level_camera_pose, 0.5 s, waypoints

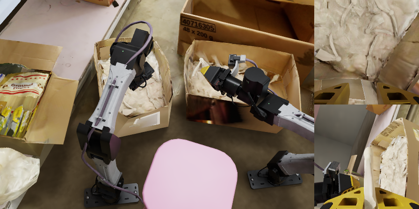R 163 821 629, -77 10 63, 33 91 25, 6. L -63 859 618, 3 94 34, 77 -24 59, 25. Camera 1145, 0 86 52, 100 0 0
R541705407423510563533591525006 L484715404503594534577476559025

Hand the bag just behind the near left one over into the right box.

R580724421431541560557582510000 L481736399490599506526496597026
